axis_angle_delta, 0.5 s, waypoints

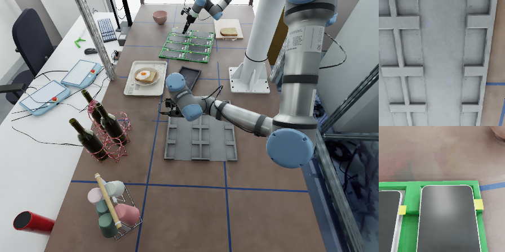R 485 -606 28, 47 -7 -88, -17 -99 -1, 76. L 445 430 171, -1 -35 -94, 100 -1 0, 88. Camera 369 1127 995, 3 -58 -82, -100 -4 -1

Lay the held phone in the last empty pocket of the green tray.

right position: 0.0 0.0 -1.4; rotation: -0.32 -0.91 0.27 0.3; gripper: 4.0
left position: 0.0 0.0 0.0
